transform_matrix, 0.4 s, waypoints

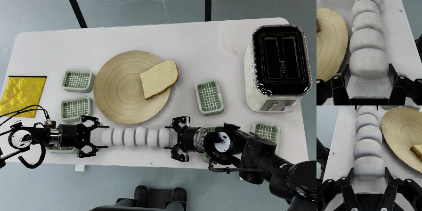R 310 -104 34, 18 70 -69, 98 -5 21, 66. L 311 115 34, 12 -71 -69, -98 5 -21, 66. Camera 146 -202 863, 32 15 -94, 3 -99 -15
right matrix: -0.115 0.977 0.181 0.310 0.711 -0.047 0.701 -0.104 0.693 0.209 -0.689 0.034; gripper: 0.066
left matrix: -0.183 -0.976 0.118 0.311 -0.699 0.045 -0.714 0.115 0.691 -0.213 -0.691 0.034; gripper: 0.066

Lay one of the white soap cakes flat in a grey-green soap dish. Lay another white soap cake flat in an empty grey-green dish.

right matrix: -0.241 0.944 0.225 0.317 0.746 0.032 0.666 -0.123 0.621 0.328 -0.712 0.065; gripper: 0.054
left matrix: -0.314 -0.934 0.168 0.316 -0.722 0.120 -0.681 0.131 0.616 -0.336 -0.713 0.064; gripper: 0.055
